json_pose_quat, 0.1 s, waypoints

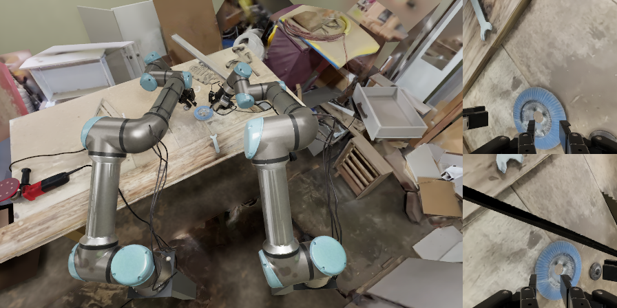R 786 59 71, 13 49 -86, 22 84 50, 32. L 818 179 70, -13 -48 -86, 22 84 -50, 32. Camera -143 -10 1034, 55 -1 -84, -4 -100 -2
{"right": {"position": [0.786, 0.059, 0.071], "rotation": [0.034, 0.125, 0.957, 0.258], "gripper": 0.032}, "left": {"position": [0.818, 0.179, 0.070], "rotation": [0.036, -0.125, -0.957, 0.257], "gripper": 0.032}}

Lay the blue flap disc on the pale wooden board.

{"right": {"position": [0.796, 0.068, 0.052], "rotation": [0.033, 0.127, 0.958, 0.256]}, "left": {"position": [0.828, 0.179, 0.042], "rotation": [0.036, -0.123, -0.959, 0.254], "gripper": 0.033}}
